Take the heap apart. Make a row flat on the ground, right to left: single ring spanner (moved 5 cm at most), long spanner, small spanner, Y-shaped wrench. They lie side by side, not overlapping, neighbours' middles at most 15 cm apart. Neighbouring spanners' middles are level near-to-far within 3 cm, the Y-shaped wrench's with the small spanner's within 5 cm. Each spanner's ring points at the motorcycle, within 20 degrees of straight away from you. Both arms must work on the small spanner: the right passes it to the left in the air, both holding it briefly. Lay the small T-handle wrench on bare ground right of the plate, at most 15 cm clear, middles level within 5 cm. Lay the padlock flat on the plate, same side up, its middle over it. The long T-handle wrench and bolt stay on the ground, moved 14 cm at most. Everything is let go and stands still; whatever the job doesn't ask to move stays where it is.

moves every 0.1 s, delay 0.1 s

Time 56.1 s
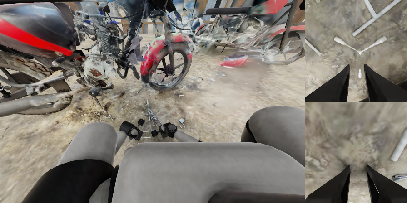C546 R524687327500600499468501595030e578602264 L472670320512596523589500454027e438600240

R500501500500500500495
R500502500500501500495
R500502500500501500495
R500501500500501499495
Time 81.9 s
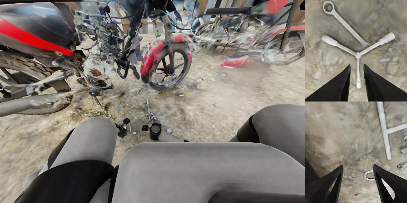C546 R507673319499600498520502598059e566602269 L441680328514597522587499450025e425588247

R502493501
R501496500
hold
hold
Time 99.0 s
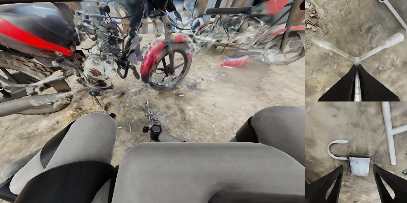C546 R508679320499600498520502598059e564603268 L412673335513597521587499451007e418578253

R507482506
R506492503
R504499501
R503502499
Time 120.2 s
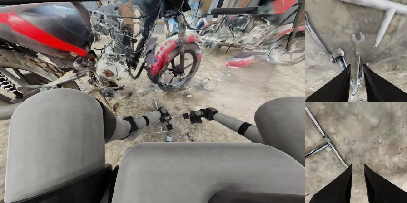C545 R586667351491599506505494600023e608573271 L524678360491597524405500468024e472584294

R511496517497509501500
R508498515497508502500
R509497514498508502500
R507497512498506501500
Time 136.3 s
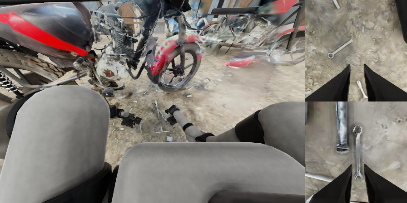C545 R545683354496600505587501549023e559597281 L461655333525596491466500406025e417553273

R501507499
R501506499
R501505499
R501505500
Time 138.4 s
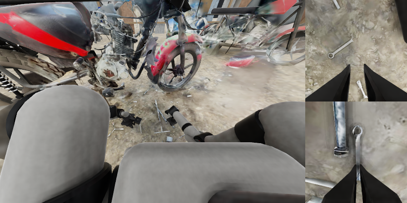C545 R544684355496600506587500549006e558597281 L461655333525596491466500406025e417553273

R501477499
R503466497
R503476499
R505493501
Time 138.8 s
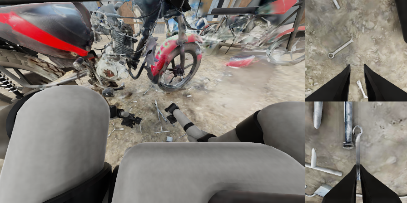C545 R543675355496600506587500550006e561598280 L461655333525596491466500406025e417553273

R504502498
R502503497
R502503497
R502503497
R502503497
R502503497
R501502498
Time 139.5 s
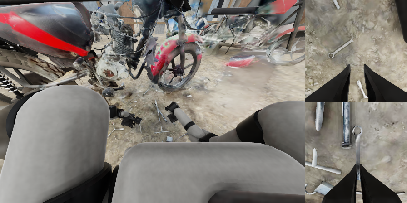C545 R544673355496600507587500550006e563597280 L461655333525596491466500406025e417553273

R501502498
R500502499
R500502499
R500502499
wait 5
R497499499500500503494 L502500500498498498500
R495497497500500506494 L505499501497497495500
R493495496501500510494 L509498502493494492500
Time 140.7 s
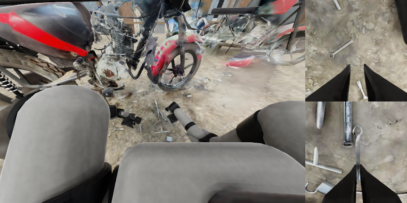C545 R543674354494600505587503550006e564598280 L462655334527596491467500406025e417553273

R491493496501500512494 L511498500490492490500
R490493495501499514494 L517497501490491487500
R489492495502499515494 L518497501490491487500
R489491495502499515494 L516498501489491487500
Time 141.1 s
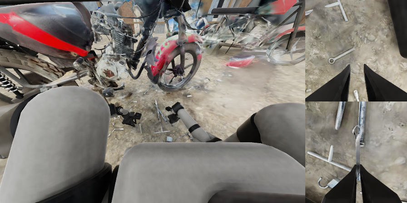C545 R538670351473596505584521550006e568600274 L466653335544588483480491402025e418557274

R488491494502499516494 L517497501489491486500
R487491495502499516494 L517497501489491486500
R488491495502499516494 L517497500489491487500
R487491494502499516494 L518497501489491487500
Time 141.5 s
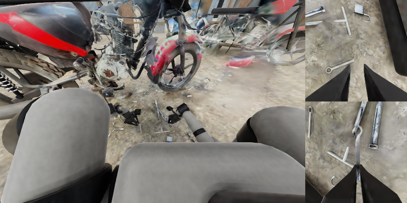C545 R534667349454589506578537550006e570602269 L472651336560577478490481402025e420561275

R487490495502499516494 L518496502489491487500
R487490494502499516494 L516497502488490487500
R487490495502499516494 L515497502488490487500
R487490494502499516494 L515498502489490487500
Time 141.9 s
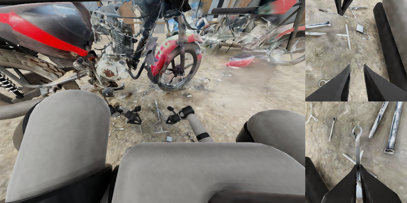C545 R527662346433574507565555552006e571604263 L479648338577559477499466406025e422567276

R486490494502499516494 L516497502489490487500
R486489495502499516494 L516497502488490487500
R486489495502499517494 L516497502488491487500
R485488496502500517494 L516496502489491487500
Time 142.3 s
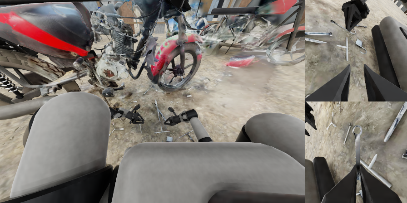C545 R523659343420559506553566553006e571606259 L484646339588544481504454412025e425571276

R485488496502500517494 L517496502489490486500
R484488495502499517494e497503493 L516497502489490486500
R486490495502500516494e498503494 L515498502488490487500
R487491494501500516494 L515497502488490487500
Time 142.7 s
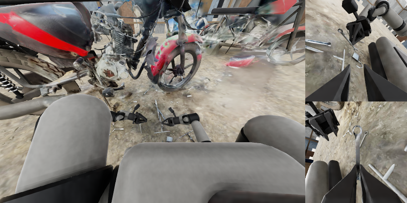C545 R517654341408538506535576555006e569607256 L490644341596524489506440420025e427576275

R489492494501500516494 L515496503489490487500
R487491495502500516494 L515497503489491487500
R487489497502500514494 L513498503490492489500
R492493498501500510494 L509499502493494492500
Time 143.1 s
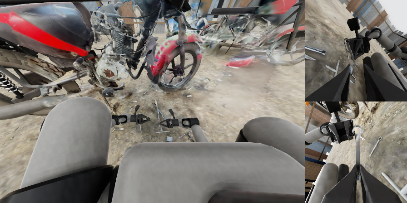C545 R512650337401515506516582555006e567608254 L496642342600504500503427432025e430581273

R494494499502500508494 L507499503495494494500
R494494500502500508494e504500501 L507499504495494494500
R493494499501500508494e506499502 L508500502494495494500
R495498499501500505494 L507500502495496495500
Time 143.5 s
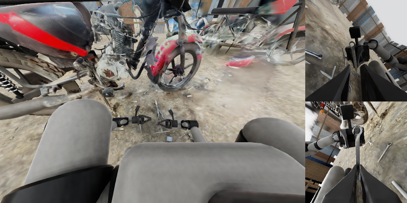C545 R509647336400503506506583555006e566608254 L498641343600497507502423437025e432584272

R497498502502501504494 L506500503496495495500
R495496501502500505494 L506499503495495495500
R496497500501500504494e505499502 L506500501496497496500
R497497502501500503494e506499502 L503500501
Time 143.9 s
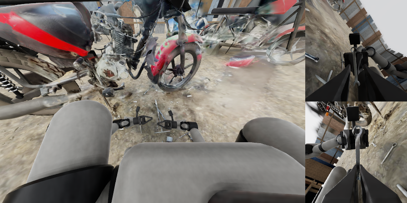C545 R508647335400497506500583556006e567608254 L500640343599491513500419441025e433586270

R500500502 L501500502
R502501504
R501501503
R501500503
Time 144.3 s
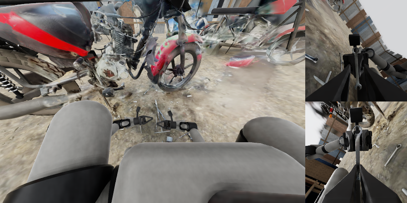C545 R507646335400494505498583555006e567608254 L501640343599490513499419442025e433586270

R501500503
R501500503
R501501503
R501500503
R501500503
R501501503
R501501503
R501501502
R501501502
R501501502
R501501502
R501501502
R500501502
R500501502
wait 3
L506502500
L511502499
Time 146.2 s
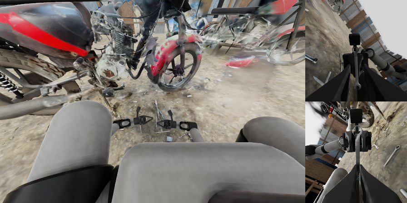C545 R507646336400495505498583556006e568608254 L501640344599490514499419442025e433586270

L510501499
L508502498
L509503497
L509503496
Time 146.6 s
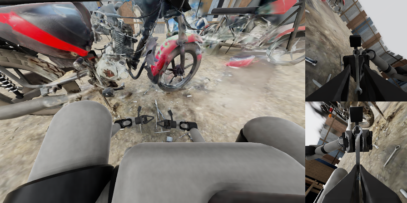C545 R507646336400495505499583556006e568608254 L504640345598489515500419442025e434587270

L510503496
L509503497
L508503497
L507503496
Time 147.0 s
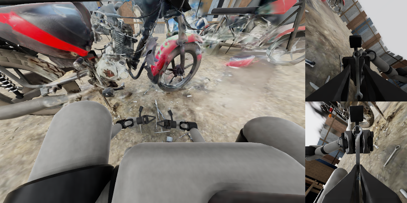C545 R507646336400495505499583556006e568608254 L507640345598489515499419442025e435588270

L504503496500501501474
L503503496500501501474
L501503497500501501488
L501503496500501500494
